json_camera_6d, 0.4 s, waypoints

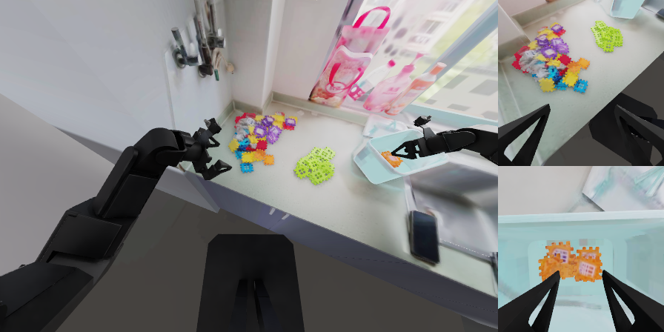R 620 -58 566, -12 16 98, 97 -21 15, 65. L -86 -33 446, 63 7 78, 46 77 -44, 99. Base. Camera 531, 1 -51 -86
{"right": {"position": [0.620, -0.058, 0.566], "rotation": [-0.234, -0.964, 0.129, 0.965, -0.215, 0.150], "gripper": 0.065}, "left": {"position": [-0.086, -0.033, 0.446], "rotation": [0.631, -0.631, -0.452, 0.458, 0.773, -0.440], "gripper": 0.099}, "base": [0.000, 0.000, 0.000]}

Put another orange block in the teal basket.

{"right": {"position": [0.585, -0.105, 0.499], "rotation": [-0.353, -0.924, 0.149, 0.929, -0.328, 0.170], "gripper": 0.065}, "left": {"position": [-0.086, -0.033, 0.446], "rotation": [0.631, -0.629, -0.454, 0.456, 0.774, -0.439], "gripper": 0.099}, "base": [0.000, 0.000, 0.000]}
